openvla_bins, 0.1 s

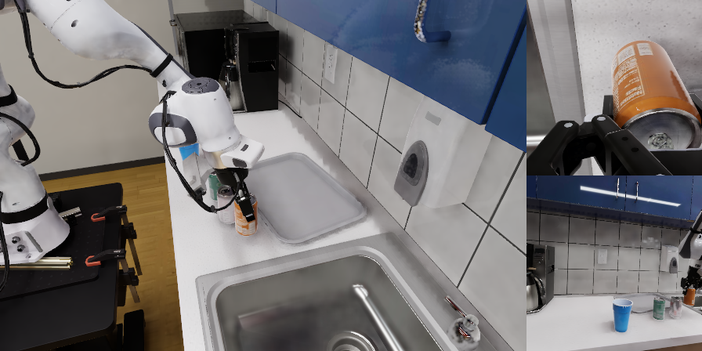R -40 87 856, 24 76 61, -27 -55 79, 59. Camera 676, -1 -82 -57

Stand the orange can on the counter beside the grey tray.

128 132 131 128 128 128 54
